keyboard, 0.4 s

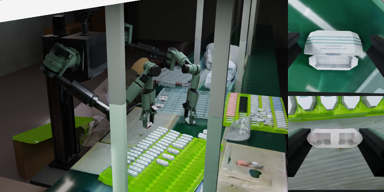R 25 766 1638, 0 100 1, -57 1 -82, 54. L 281 835 1845, -12 99 -3, -27 0 96, 73. Camera 846, 0 34 94, 100 0 0

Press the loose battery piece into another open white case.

R> x4 L> a2 f6 j1 x6
